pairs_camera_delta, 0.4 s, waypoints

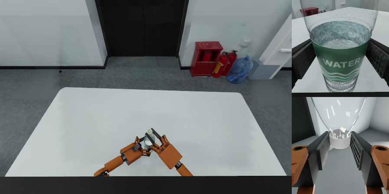R 23 189 728, -66 -70 27, -73 51 -46, 30. L 32 263 831, 75 -26 60, 62 58 -52, 62. Base. Camera 889, 0 -66 -75

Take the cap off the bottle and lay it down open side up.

R: position x=+1 y=-1 z=+0 rotation rx=+0.1 ry=-9.5 rz=-11.1 grip=-30 | L: position x=+0 y=+0 z=+0 rotation rx=+0.3 ry=+7.5 rz=+8.8 grip=-41 | base forward=+0 left=+0 turn_left=+0.0
